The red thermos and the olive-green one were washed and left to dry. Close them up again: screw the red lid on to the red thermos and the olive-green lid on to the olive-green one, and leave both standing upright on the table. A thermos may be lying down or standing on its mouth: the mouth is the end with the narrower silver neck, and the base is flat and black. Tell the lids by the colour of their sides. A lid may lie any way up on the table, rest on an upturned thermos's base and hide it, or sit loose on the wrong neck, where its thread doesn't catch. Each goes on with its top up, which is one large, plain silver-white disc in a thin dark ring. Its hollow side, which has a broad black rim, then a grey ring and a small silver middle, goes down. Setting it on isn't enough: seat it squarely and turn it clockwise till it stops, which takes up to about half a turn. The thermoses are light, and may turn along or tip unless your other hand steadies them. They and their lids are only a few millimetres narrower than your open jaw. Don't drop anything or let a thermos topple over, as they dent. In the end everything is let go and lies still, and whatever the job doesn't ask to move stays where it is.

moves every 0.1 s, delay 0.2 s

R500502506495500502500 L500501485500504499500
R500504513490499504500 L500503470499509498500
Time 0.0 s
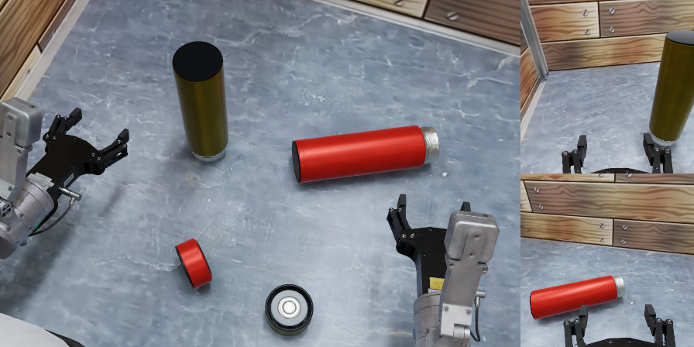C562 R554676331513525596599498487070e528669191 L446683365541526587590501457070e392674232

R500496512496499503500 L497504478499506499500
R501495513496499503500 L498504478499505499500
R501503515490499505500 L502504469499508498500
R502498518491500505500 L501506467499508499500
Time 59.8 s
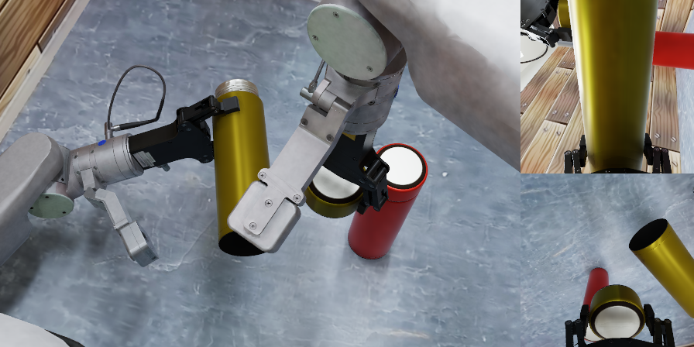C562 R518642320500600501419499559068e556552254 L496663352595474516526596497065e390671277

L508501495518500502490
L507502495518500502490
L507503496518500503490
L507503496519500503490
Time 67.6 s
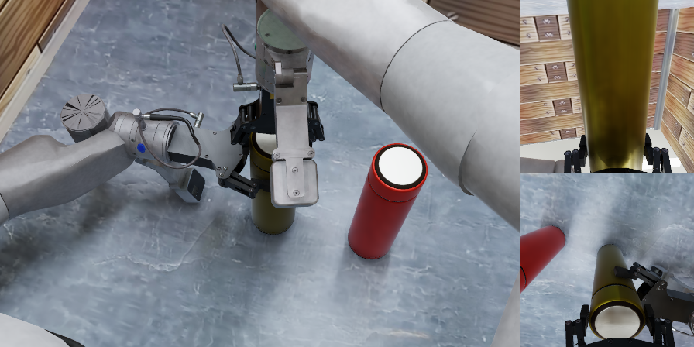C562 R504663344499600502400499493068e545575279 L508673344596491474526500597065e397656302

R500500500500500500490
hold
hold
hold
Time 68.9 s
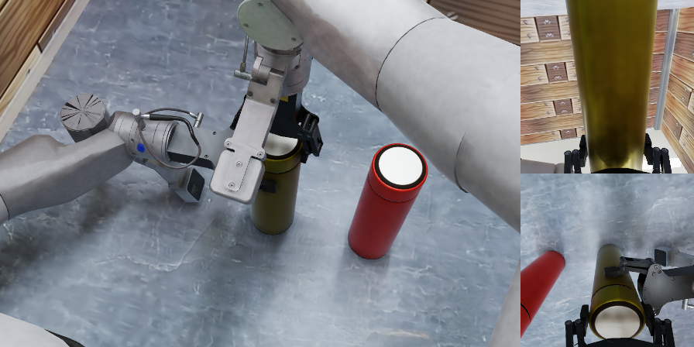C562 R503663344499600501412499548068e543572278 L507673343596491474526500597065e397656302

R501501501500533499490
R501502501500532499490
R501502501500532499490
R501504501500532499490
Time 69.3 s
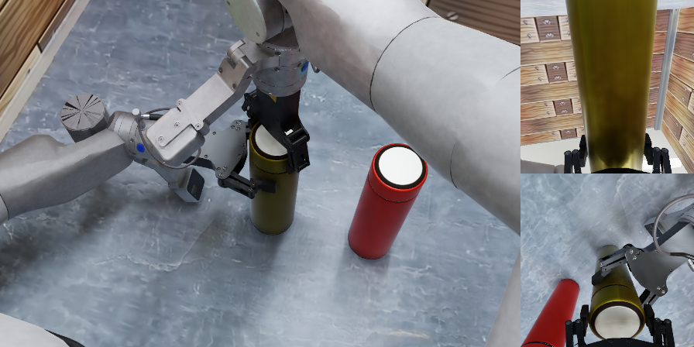C562 R503663344500600502445499583068e542571278 L507673343596491474526499597065e397656302

R502504501500532499490
R502504501500539499490
R501503501500537499490
R500500500500500500490
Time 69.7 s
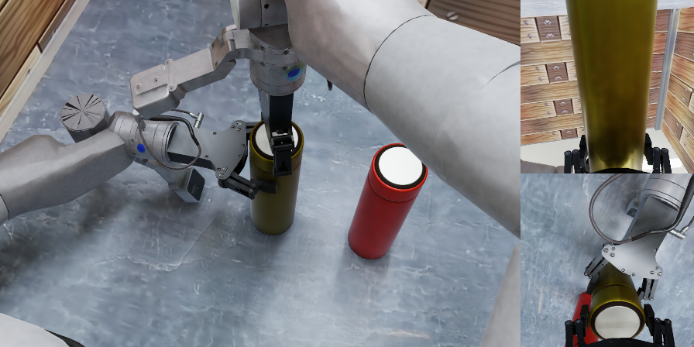C562 R503663344501600501489499599068e541571279 L508673343596491474526499597065e397656302

R500500500500500500490
R501499500500509500490
R500499500500504500490
hold
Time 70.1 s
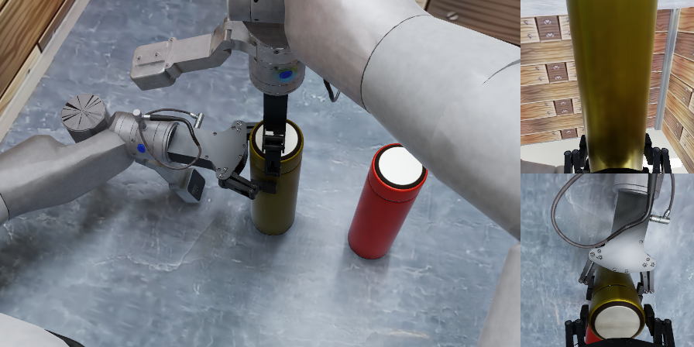C562 R503663344501600501510499600068e541572279 L508673343596491474526499596065e397656302

hold
R500499500500505500490
R500499500500510500490
R500499501500515500490
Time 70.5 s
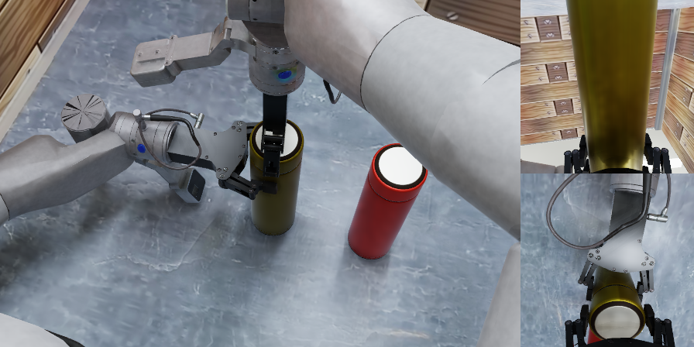C562 R503663344501600501513499599068e541572279 L508673343596491474527499596066e397656302

R500500501500517500490
R500500501500510500490
hold
hold
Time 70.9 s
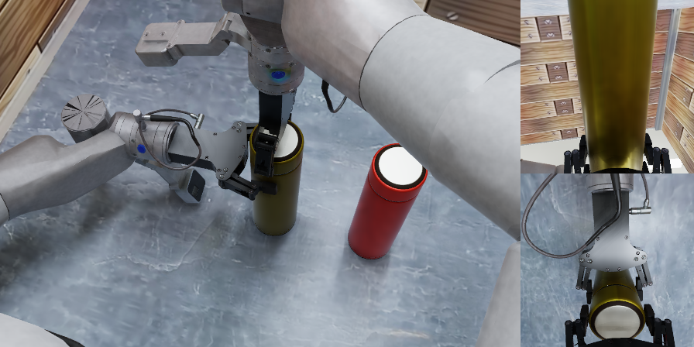C562 R503663344502600500530499595068e541573279 L508674343596491474526500596066e397656302

hold
R500500501500501500514
hold
hold
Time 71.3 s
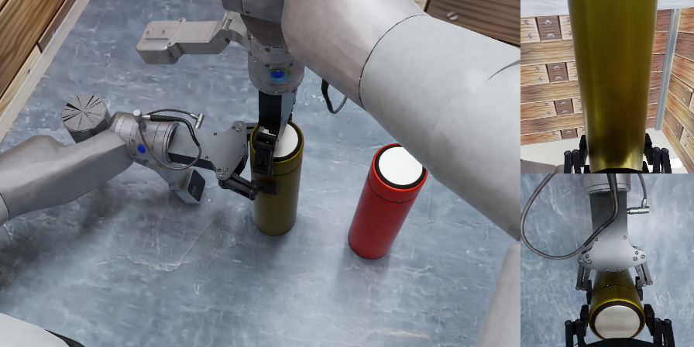C562 R503663344502600500531499595068e541573279 L508674343596491474526500596066e397656302

hold
hold
hold
R500491500 L500500500500500500514
R500481500 L500500500500500500506
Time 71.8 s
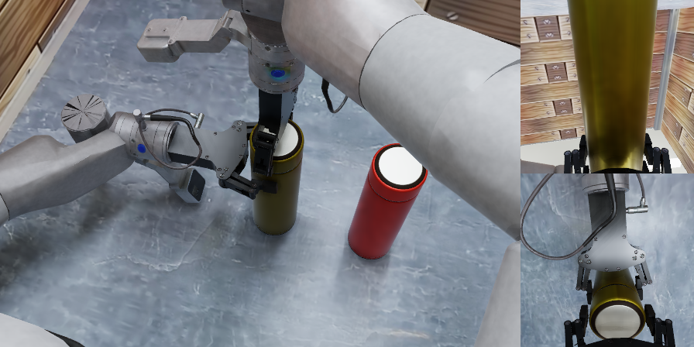C562 R504663344502600500532499595069e541572279 L508674343596491474526500597066e397656302

R500469501 L500500500500500500505
R500464502
R501476503
R502491502
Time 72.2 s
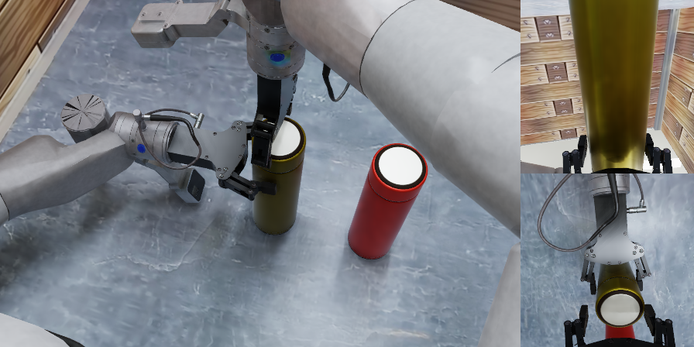C562 R503655343501600499532500595070e540569278 L508674343596491474526500597069e397656302

R502499500 Le498496503
L493498502e494494503
L487498503
L484496504
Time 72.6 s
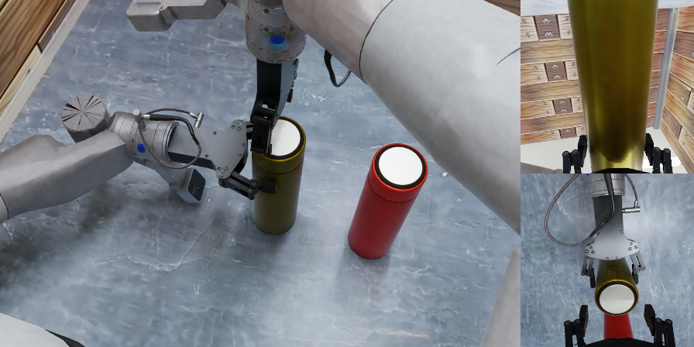C562 R503651344502600500532499595070e539567277 L507673344596491474526500597069e396655302

L484495503
Re496494498 L484495503
Re496494498 L486496503
L487497503
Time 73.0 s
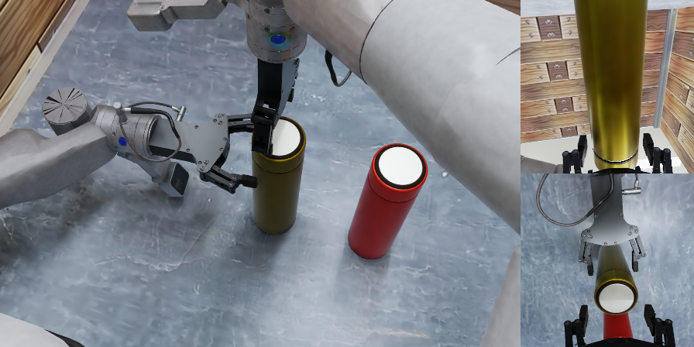C562 R503651344501600500532499595070e539566277 L501672345596491474526499597069e393654302

L489498502e492492504
R498500499 L493499501e494492505
L495501500
L495500501
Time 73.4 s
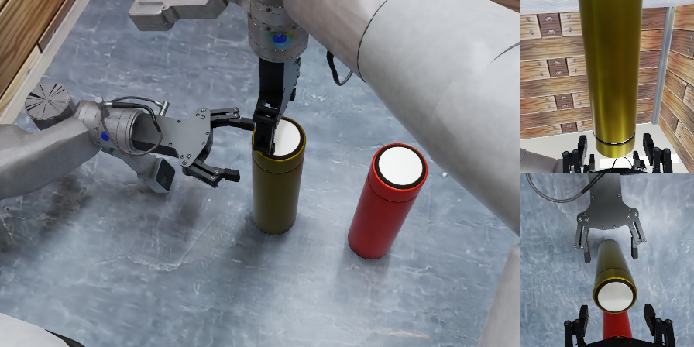C562 R504650344502600501532499595070e538565276 L496671347596491474526500597069e389652303

L494501501
L493501502
L493501502
L495501502
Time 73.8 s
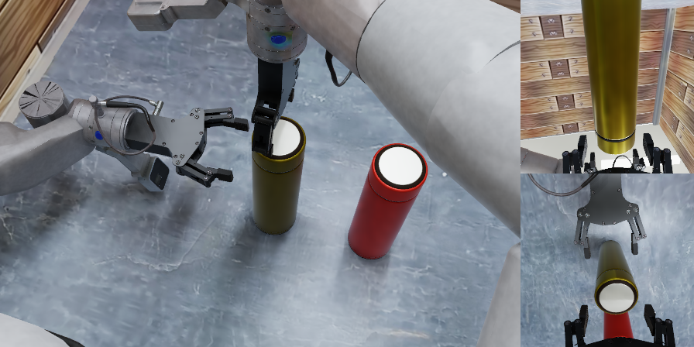C562 R503650344502600500532499595070e538565276 L494672347596491474526499596069e388651303

L498500501e498495503
Le498495503
hold
hold
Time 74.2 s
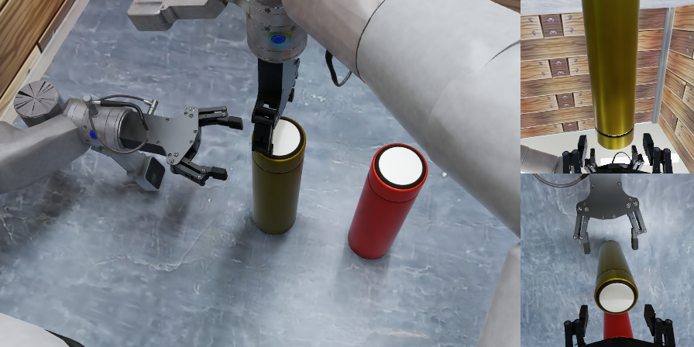C562 R503650344502600500532499595070e538565276 L492672347596491474526499597069e388650303

hold
hold
hold
hold
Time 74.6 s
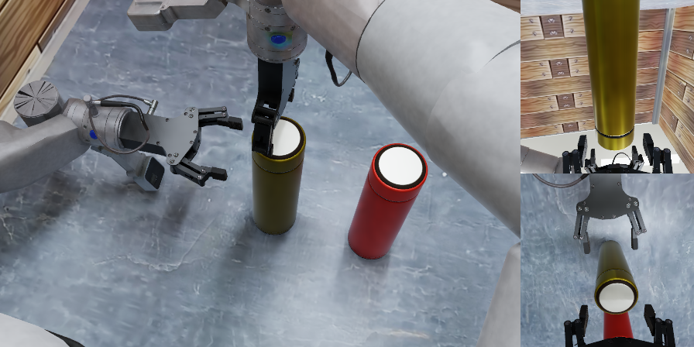C562 R503650344502600500532499595070e538565276 L492672347596491474526500597069e387650304

hold
hold
hold
hold
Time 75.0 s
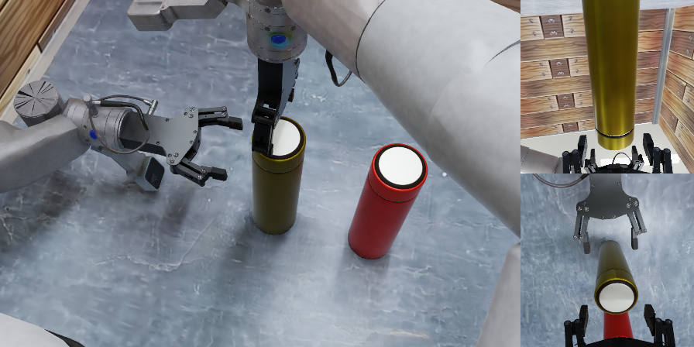C562 R503650344502600500532499595070e538565276 L492672347596491474526500597069e387650304

hold
hold
hold
hold
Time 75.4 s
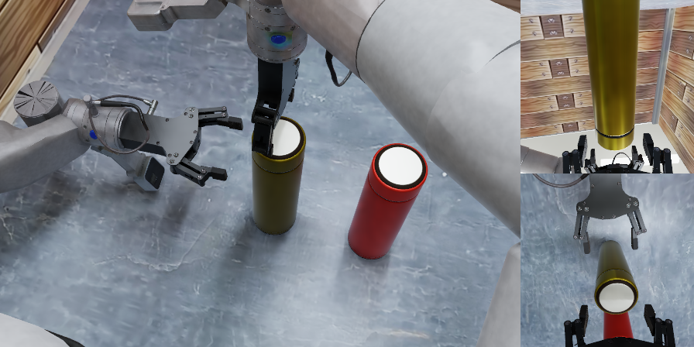C562 R503650344502600500532499595070e538565276 L492672347596491474526500597069e387650304

done
